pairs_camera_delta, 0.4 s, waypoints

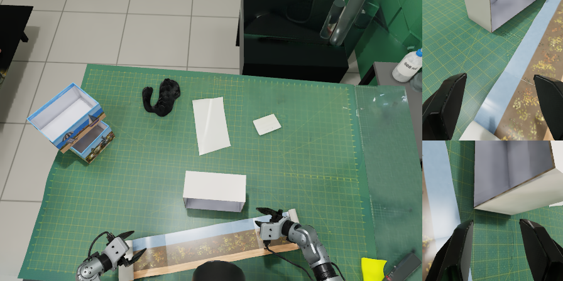R 158 250 1052, -70 -18 70, 9 -98 -16, 39. L -230 317 990, 66 -29 69, 63 72 -29, 61. Camera 1151, 2 -44 -90

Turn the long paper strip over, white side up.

R: position x=+7 y=+8 z=+22 rotation rx=-16.7 ry=-0.3 rz=+2.5 grip=+1 | L: position x=+11 y=+0 z=+33 rotation rx=-4.8 ry=-0.6 rz=+14.0 grip=-8
